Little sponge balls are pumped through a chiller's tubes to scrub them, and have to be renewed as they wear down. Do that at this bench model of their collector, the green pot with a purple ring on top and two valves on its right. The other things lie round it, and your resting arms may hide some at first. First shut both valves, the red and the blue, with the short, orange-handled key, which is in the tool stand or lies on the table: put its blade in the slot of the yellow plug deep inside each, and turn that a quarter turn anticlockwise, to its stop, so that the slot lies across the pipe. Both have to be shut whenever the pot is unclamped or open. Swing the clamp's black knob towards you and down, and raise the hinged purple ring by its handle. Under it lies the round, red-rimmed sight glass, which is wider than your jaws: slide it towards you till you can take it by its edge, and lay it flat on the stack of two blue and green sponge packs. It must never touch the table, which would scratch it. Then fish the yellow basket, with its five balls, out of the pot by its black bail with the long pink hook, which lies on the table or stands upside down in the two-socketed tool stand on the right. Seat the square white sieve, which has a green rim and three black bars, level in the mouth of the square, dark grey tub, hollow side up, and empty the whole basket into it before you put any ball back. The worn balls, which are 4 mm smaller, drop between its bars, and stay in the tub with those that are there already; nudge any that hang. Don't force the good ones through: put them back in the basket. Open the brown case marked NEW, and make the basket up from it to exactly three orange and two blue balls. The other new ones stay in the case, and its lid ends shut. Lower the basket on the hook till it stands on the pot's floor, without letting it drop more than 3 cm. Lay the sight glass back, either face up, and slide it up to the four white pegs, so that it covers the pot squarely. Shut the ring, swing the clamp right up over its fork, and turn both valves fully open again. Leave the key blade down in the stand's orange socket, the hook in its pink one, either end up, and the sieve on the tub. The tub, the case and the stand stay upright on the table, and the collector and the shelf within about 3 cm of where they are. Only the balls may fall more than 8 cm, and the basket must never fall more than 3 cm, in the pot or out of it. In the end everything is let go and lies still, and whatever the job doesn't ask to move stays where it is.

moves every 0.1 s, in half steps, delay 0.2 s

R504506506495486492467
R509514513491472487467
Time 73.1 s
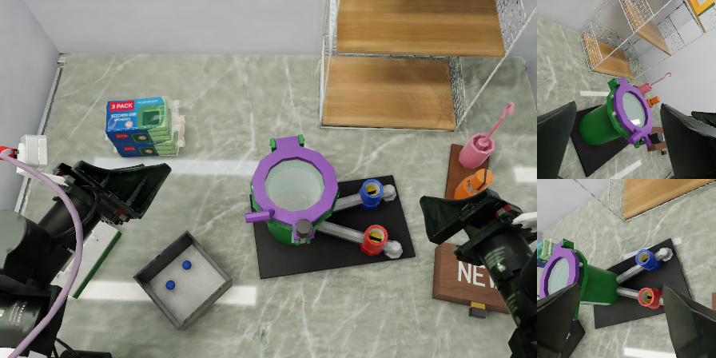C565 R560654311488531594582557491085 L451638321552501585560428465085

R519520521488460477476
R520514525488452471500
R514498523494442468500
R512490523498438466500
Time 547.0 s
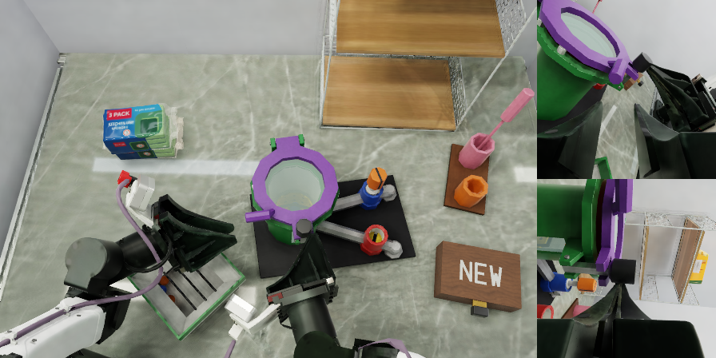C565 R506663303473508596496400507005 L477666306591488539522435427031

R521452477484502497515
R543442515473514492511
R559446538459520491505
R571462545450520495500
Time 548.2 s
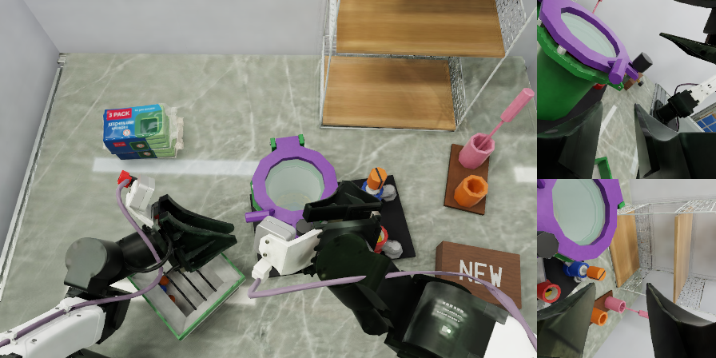C565 R517646313470546584518417552052 L477666306591488539522435427031

R548582529432510508500
R546580527432510508500
R546578523433510510500
R543578521433510510500
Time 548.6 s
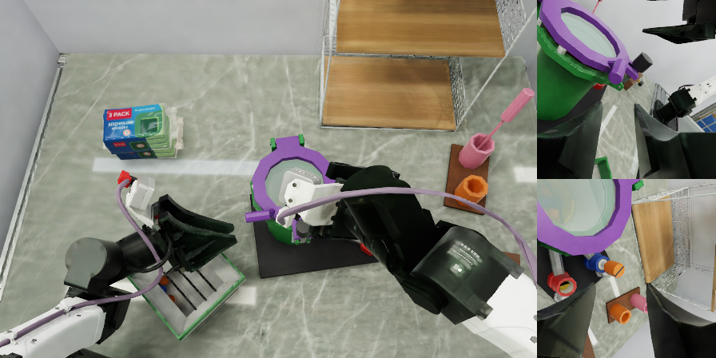C565 R524652321469563571528435570052 L477666306591488539522435427031

R543578519431510513500
R543576517431510513500
R545574515429510513500
R545574513429510513500
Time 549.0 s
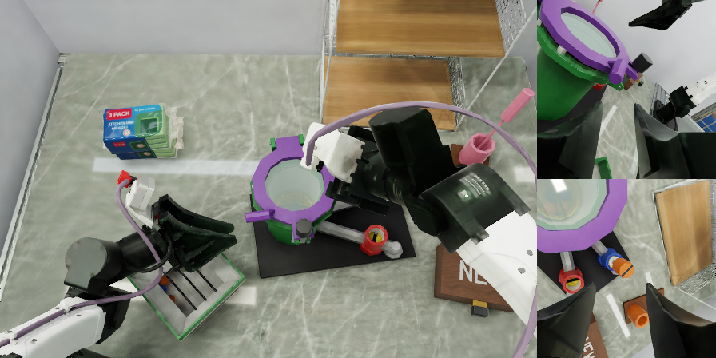C565 R530658330465576555537457583052 L477666306591488539522435427031

R543570519439508510500
R539568521448508507500
R535562518460506505500
R526550504468502500500
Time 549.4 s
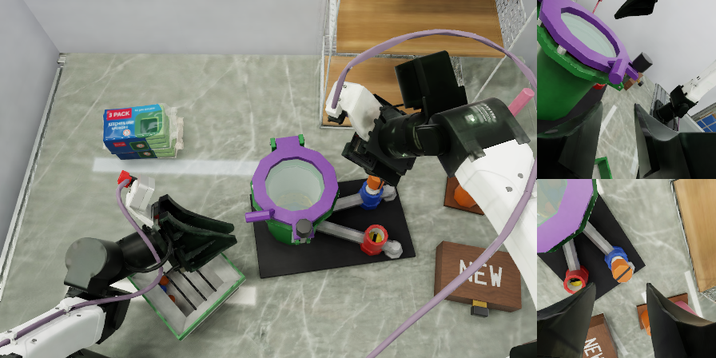C565 R535663339460583538545482587052 L477666306591488539522435427031

R523554486472502496500
R518558475474500494500
R520564469473500492500
R522570468473502492500
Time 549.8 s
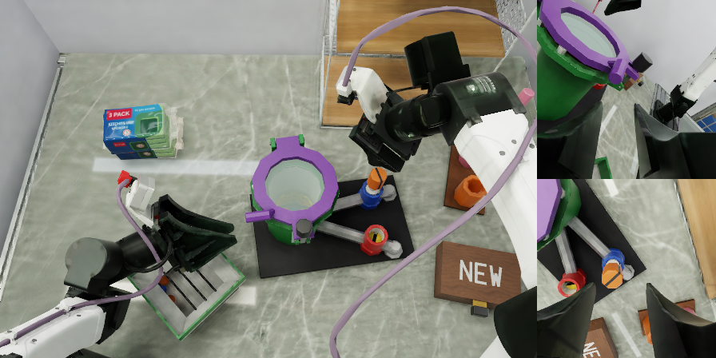C565 R537666344456584532547490588052 L477666306591488539522435427031

R524576466473502490500
R524578468473502490500
R524572472475502490500
R523570476477502491500
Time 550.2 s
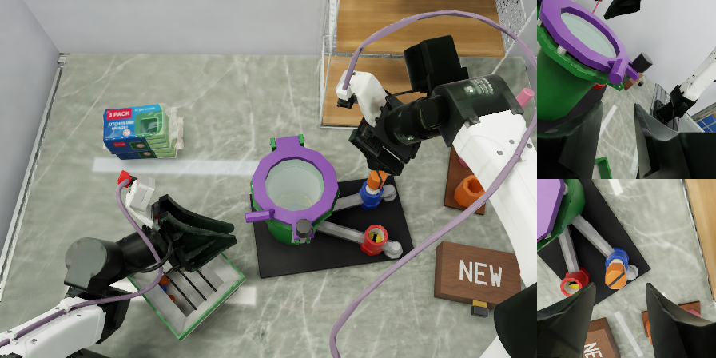C565 R537669343456585530546493588052 L477666306591488539522435427031

R523568476477504491500
R522564474477504491500
R521558477479502491500
R521554477479502491500
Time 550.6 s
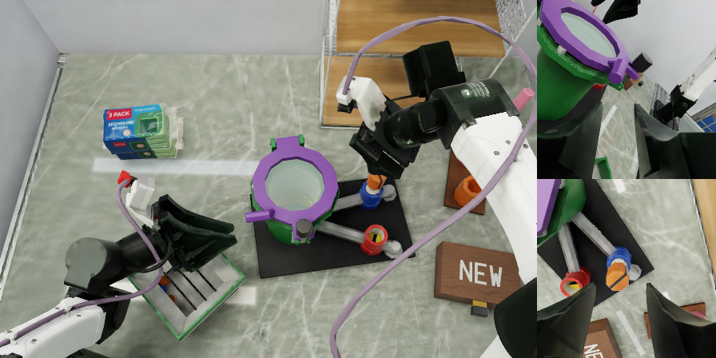C565 R538672342456585528546495588052 L477666306591488539522435427031

R521554477479502491500
R522554474479504489500
R521548477481502491500
R515532481486502493500
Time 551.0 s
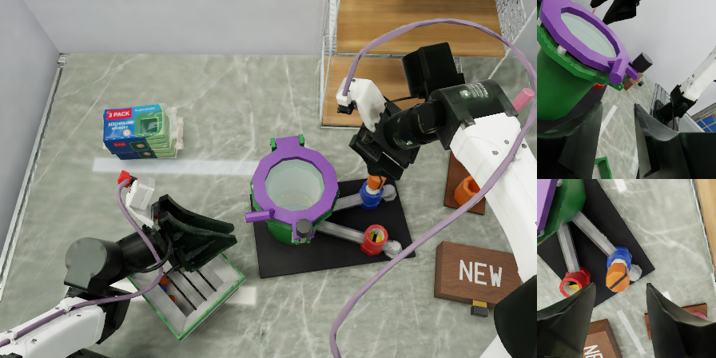C565 R538673342456586527546496588052 L477666306591488539522435427031

R511512487493502492500
R509500491498502494500
R506498496
R502498496
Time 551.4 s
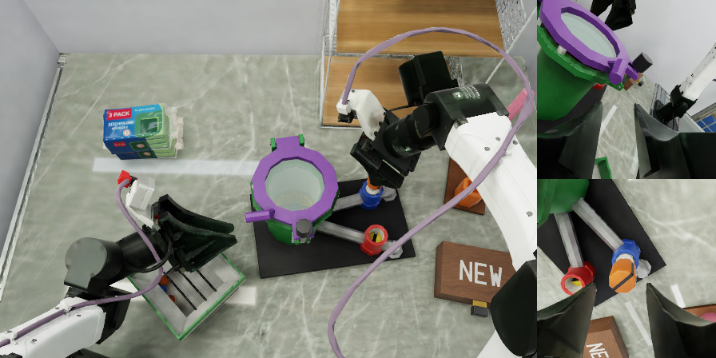C565 R540679340459589521547501588052 L477666306591488539522435427031

R500496498
R498496500
R498494500
R496494500
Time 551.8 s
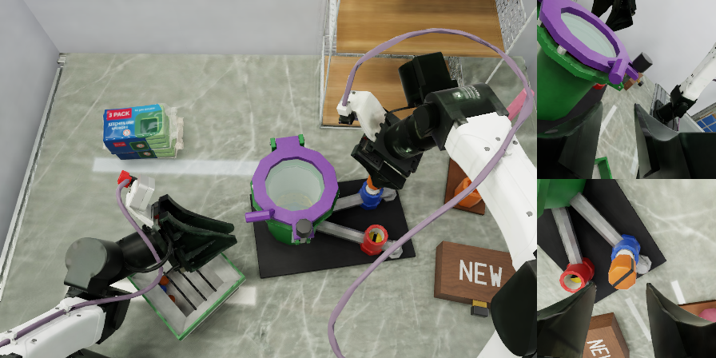C565 R541679339460589521548501588052 L477666306591488539522435427031

R496494500
R496494500
R498494500
R498494500
R498496500
R498496500
R498496500
R498496500
R498496500
R500496500
R497508510506502504500
R493518520510506503500
R491518521510506503500
R491522521508506503500
R495522518506506504500
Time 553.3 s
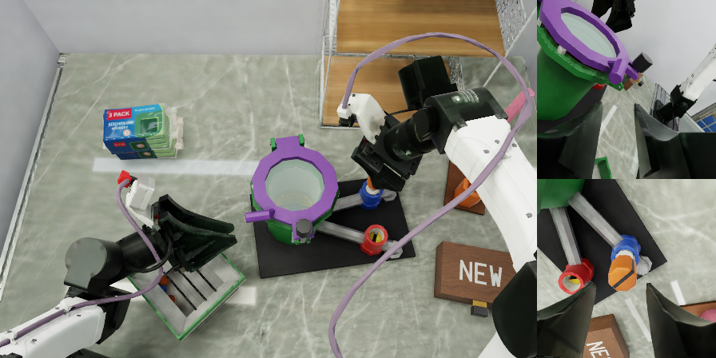C565 R541681339460589522548500588052 L477666306591488539522435427031

R497524512504504502500
R499520508
R499516508
R498516506502502500500
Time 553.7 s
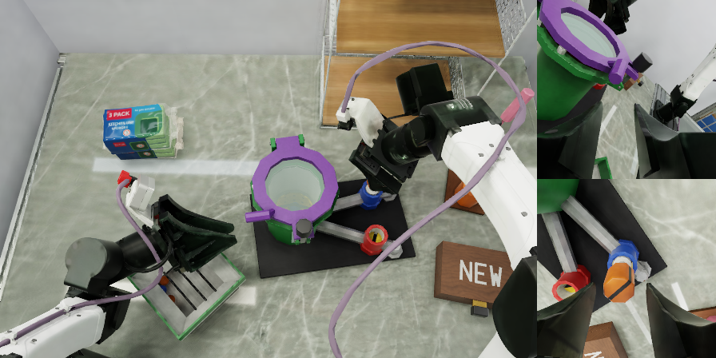C565 R541685340460589523549500587052 L477666306591487539522435427031

R500516502
R500514502
R500516502500502500500
R498508504
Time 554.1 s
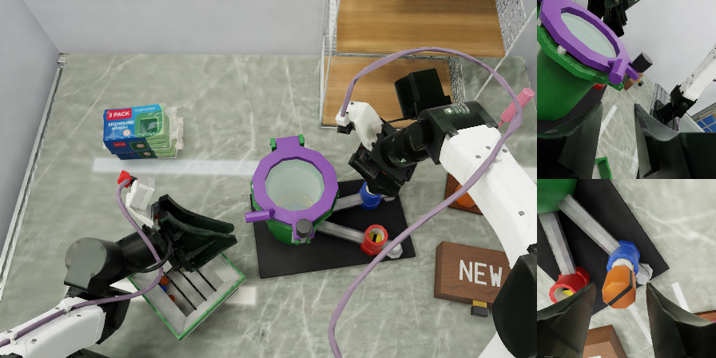C565 R541687339460589523549500587052 L477666306591487539522435427031

R499502508
R499502508
R499502508
R499502508
R499502508
R498502506
R498502504
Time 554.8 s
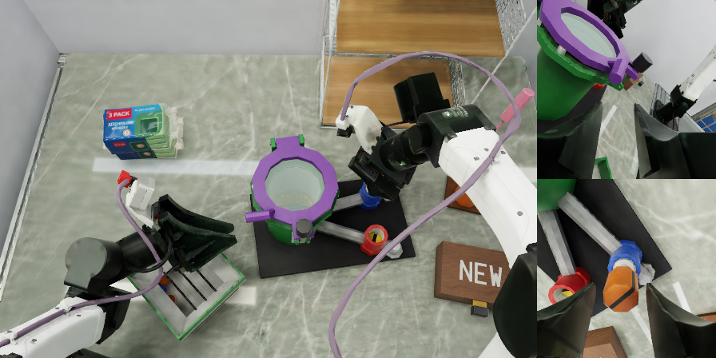C565 R541689339460589523549500587052 L477666306591487539522435427031

hold
hold
hold
hold
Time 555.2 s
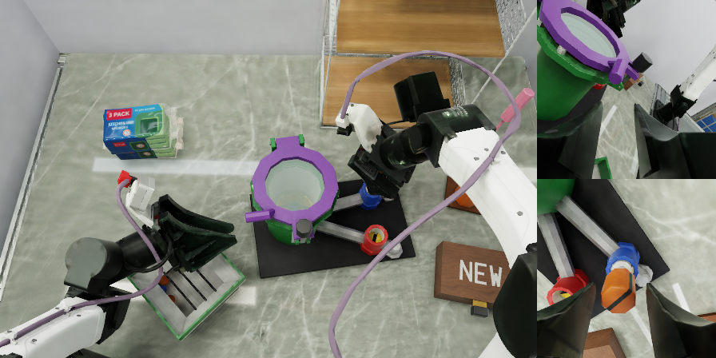C565 R541688340460589524550499587052 L477666306591487539522435427031

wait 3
R500502500500500500460
R500504500500500500460
R500504500500500500460
R500502500500500500471
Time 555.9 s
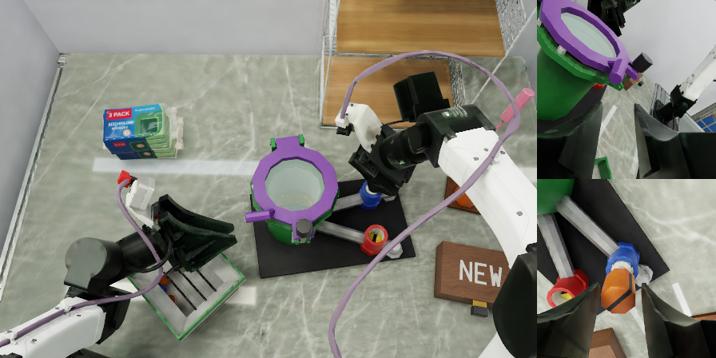C565 R541688340460589524550499586036 L477666306591487539522435427031

R502502500500500500471
R502502500500500500471
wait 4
R505502508504512498490
R507502518508526493490
R509504517506542494490
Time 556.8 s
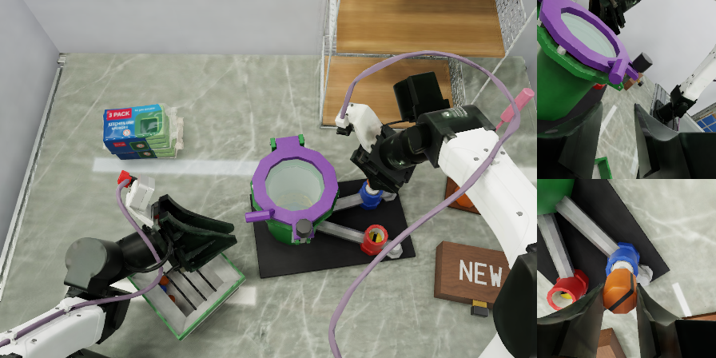C565 R541688340460589524550499586030 L477666306591487539522435427031

R511504517506552494490
R511504515504558496490
R513504513502562496490
R513504511502564496490
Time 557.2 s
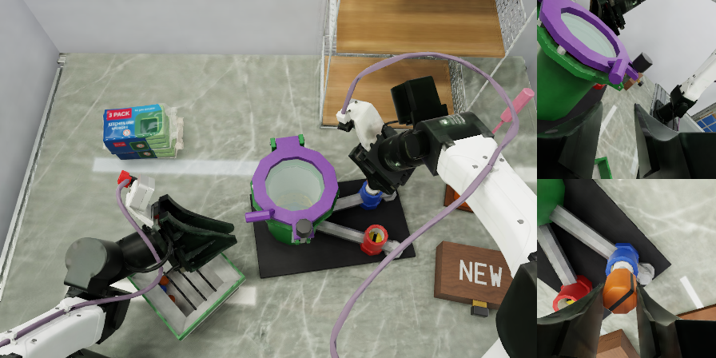C565 R541688340465589531563498577030 L477666306591487539522435427031

R513506509502566496490
R514506507502568496490
R514506507500568496490
R516506505500568496490
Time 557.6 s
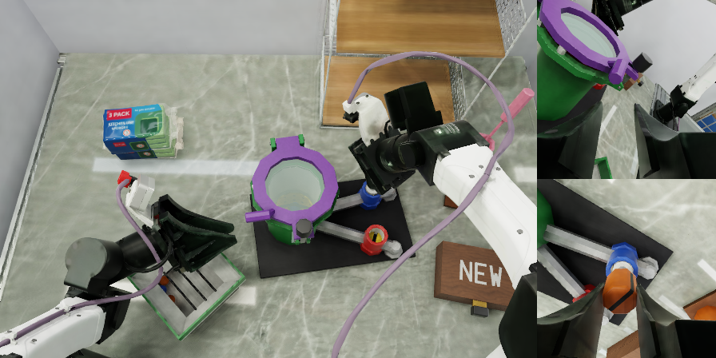C565 R541688340476589539582497557030 L477666306591487539522435427031

R516508503500568496490
R518508501500568496490
R518508499498568494490
R520508497498568494490
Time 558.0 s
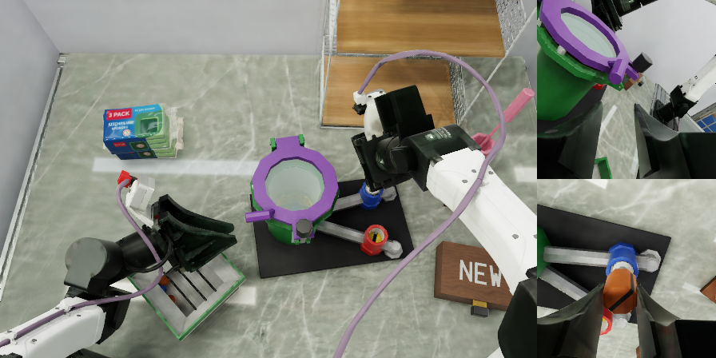C565 R542688340488589545595497531030 L477666306591487539522435427031

R520510495498568494490
R520510495496568494490
R520510493493568492490
R520510493491568493490
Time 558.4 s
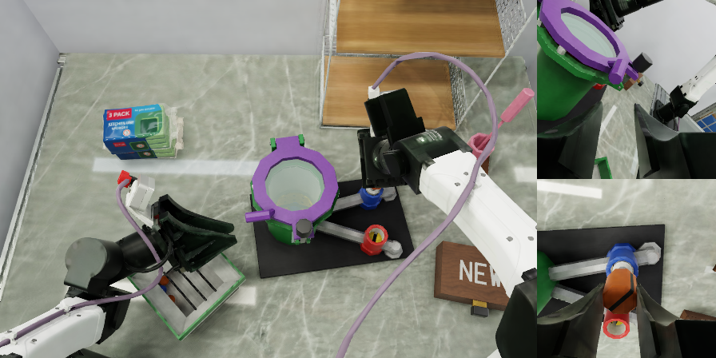C565 R543688340501588547600497503030 L477666306591487539522435427031

R519510491491568493490
R519510489493568492490
R517510489493566492490
R512510493496560494490
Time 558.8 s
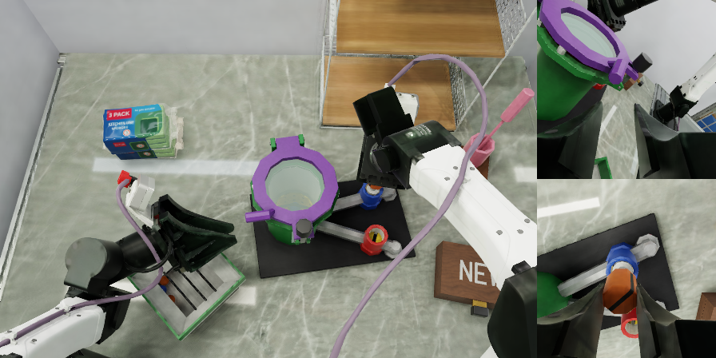C565 R544688340515588544597497474030 L477666306591487539522435427031

R508508497496554496490
R502508502498548500490
R502508502498534500490
R502508502498522498490
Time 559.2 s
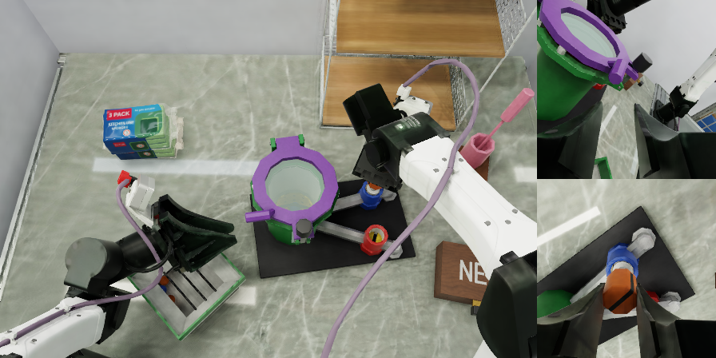C565 R544688340526588539585497448030 L477666306591487539522435427031

R500508502498512498490
R500508502498510496490
R500508502498510496490
R500508502498510496490
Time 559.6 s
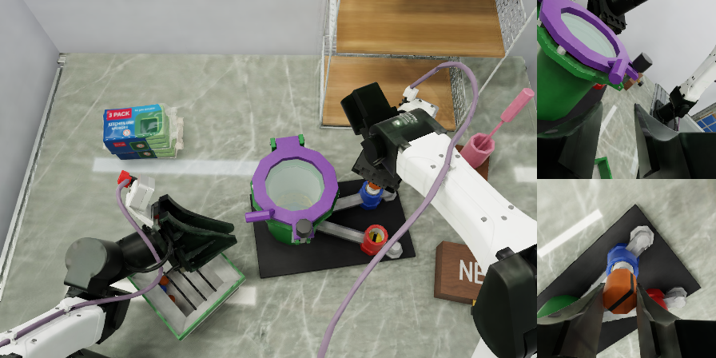C565 R544688339528588537582498443030 L477666306591487539522435427031

R500508502498508498490
R502508502498508498490
R502508502500508500490
R502508502500508500490
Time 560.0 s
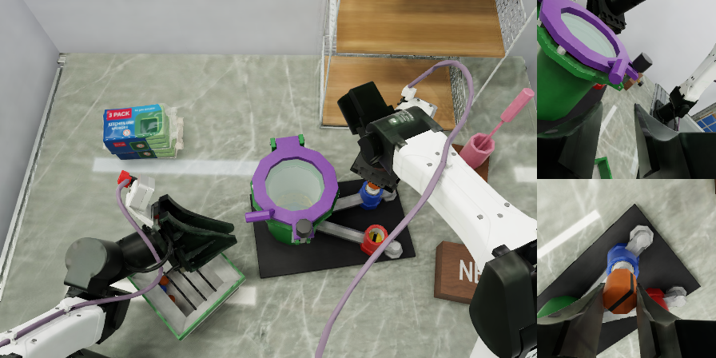C565 R544688339529588536582496443030 L477666306591487539522435427031

R502508502500506500490
R502508502500506500490
R500504502500494502490
R498502502502484504490
R504498496498480502490
R505492488496476500490
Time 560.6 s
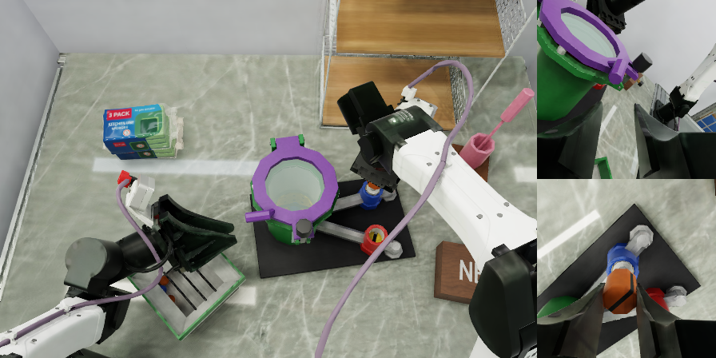C565 R544688339530588536582496443030 L477666306591487539522435427031

R503478486494478500490
R505466484494482500490
R496430494500484506490
R488394503505484510490
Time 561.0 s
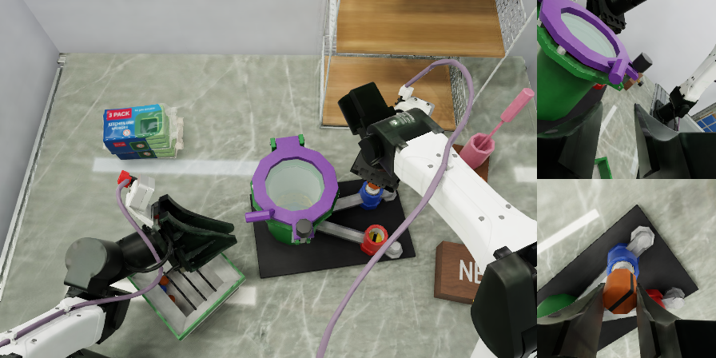C565 R544688340528588538584496446030 L477666306591487539522435427031

R489390493507470510490
R491406479507456508490
R491438458504444506490
R497450448504438502490
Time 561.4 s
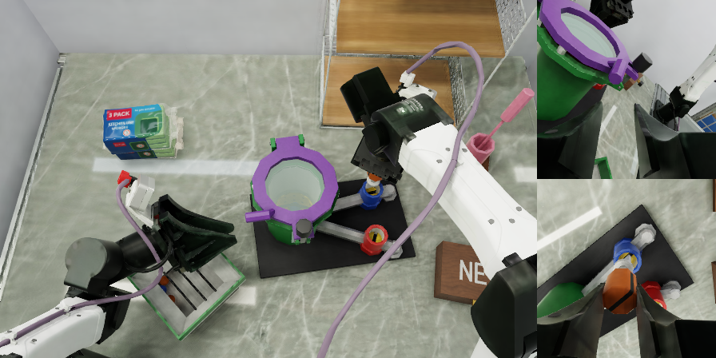C565 R542680340524589539587498451030 L477666306591487539522435427031

R498460446504434502490
R495462452506432502490
R493464456506430502490
R493466458508428501490
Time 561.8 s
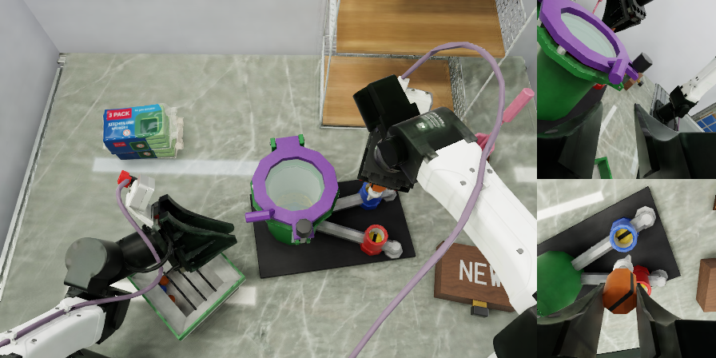C565 R542676332513590541596500471030 L477666306591487539522435427031

R493466456508428501490
R493468456508428501490
R491466458510428503490
R491468460512428503490
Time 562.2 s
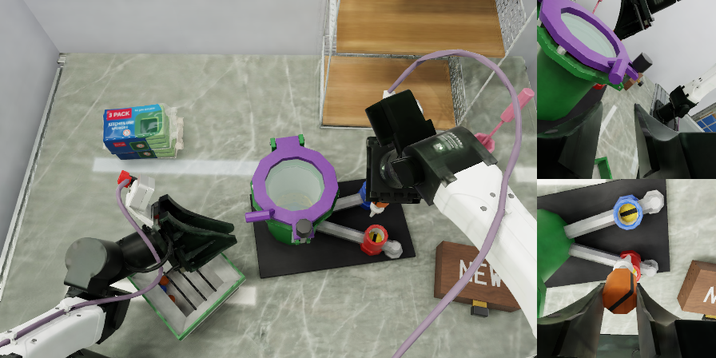C565 R541675325500592540600500498030 L477666306591487539522435427031

R494470470516432501490
R497468482522434501490
R497482492520448501490
R500492498516462501490
